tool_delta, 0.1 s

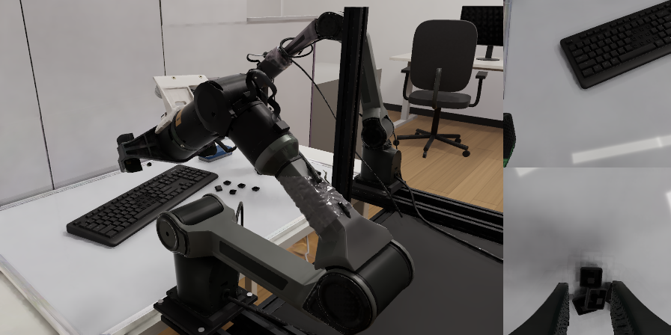R 13 416 1186, -2 100 2, 90 1 45, 25. L -153 227 631, -56 55 62, 76 5 64, 100. Camera 480, 0 36 93, 100 0 0

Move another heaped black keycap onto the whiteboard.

R501500508500499502499 L500500500500500500500
